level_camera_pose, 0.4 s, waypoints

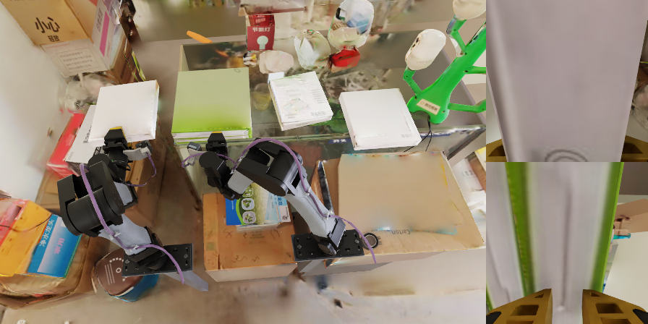R -108 819 546, -4 10 99, -1 -100 9, 15. L -403 740 510, -8 2 100, 2 100 -2, 31. Camera 896, -2 88 47, 100 2 0
R473705387496510599499400509015 L399685377492502600502600498031

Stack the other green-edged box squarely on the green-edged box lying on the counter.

R474705390496510599498400510014 L399685377492502600502600498000
